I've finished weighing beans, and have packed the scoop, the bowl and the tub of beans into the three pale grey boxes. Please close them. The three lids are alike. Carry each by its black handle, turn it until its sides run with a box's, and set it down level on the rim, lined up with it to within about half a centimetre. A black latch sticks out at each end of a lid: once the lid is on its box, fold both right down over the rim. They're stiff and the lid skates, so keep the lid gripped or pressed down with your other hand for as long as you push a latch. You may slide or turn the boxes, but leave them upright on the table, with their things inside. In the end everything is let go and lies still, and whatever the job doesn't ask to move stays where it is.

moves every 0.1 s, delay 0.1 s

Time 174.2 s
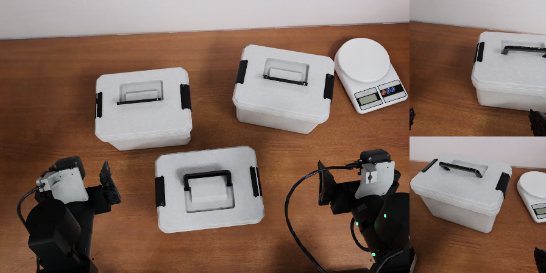C570 R561663296487543589599503514086 L433663293483545588598500519086

done
